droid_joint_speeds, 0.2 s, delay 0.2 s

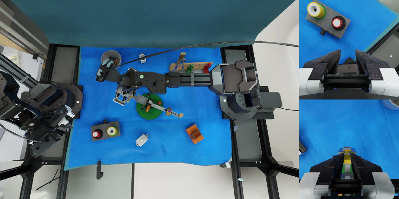R joints 0 38 -38 -9 70 25, 28 130 152, 14 34 -93, 92 -39 0, 11. L joints -47 -42 43 -1 70 2, -156 330 205, -25 -23 -94, -66 75 -1, 28. Camera -167 21 772, 23 -2 -97, 0 -100 2

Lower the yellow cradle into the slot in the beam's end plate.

[0.00, 0.00, -0.01, 0.00, 0.01, 0.00, 0.99, 0.00, 0.00, 0.00, 0.00, 0.00, 0.00, 0.55]
